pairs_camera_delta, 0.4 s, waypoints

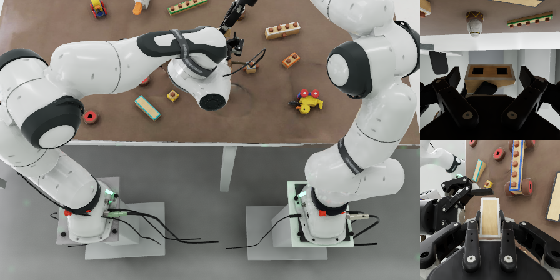R 39 -354 1170, -56 69 45, 6 -51 86, 32. L 35 -349 1179, 8 -73 68, -100 -8 2, 88. Camera 1153, 0 -36 -93

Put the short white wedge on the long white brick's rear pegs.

R: position x=+0 y=-1 z=+1 rotation rx=+0.2 ry=+0.0 rz=+0.1 grip=-32 | L: position x=-2 y=+17 z=-15 rotation rx=-0.1 ry=+0.0 rz=+0.1
